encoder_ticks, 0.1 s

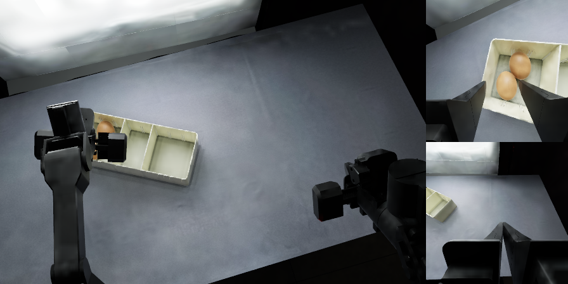R joints -1 71 74 -45 0 0, 352 -255 275, 74 -1 -67, -1 -100 1, 0. L joints -3 144 134 -49 -5 15, 608 230 86, 52 6 -85, -23 -95 -21, 47. Camera 225 29 974, 32 -9 -94, -26 -97 0
2040,2855,2887,1536,2050,2044,0,2011,3683,3571,1492,1988,2218,47

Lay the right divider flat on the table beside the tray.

2040,2855,2887,1536,2050,2044,0,2012,3678,3561,1499,1991,2218,48
